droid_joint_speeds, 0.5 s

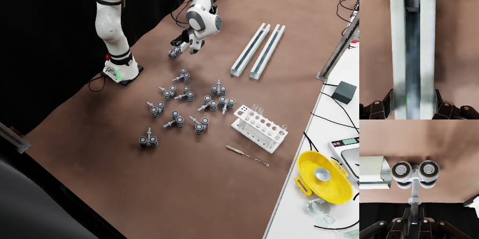R joints 40 18 -1 -135 33 102 17, 149 -236 97, -82 -2 -57, 2 -100 1, 12. L joints -33 5 -30 -166 18 169 9, 138 215 28, 1 0 -100, -100 -2 -1, 57. Camera 843 -1145 870, -36 46 -81, 84 54 -7

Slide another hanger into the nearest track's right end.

[0.02, 0.06, 0.03, 0.08, 0.04, -0.01, 0.05, 1.00, 0.00, 0.00, 0.00, 0.00, 0.00, 0.00, 0.00, 0.63]
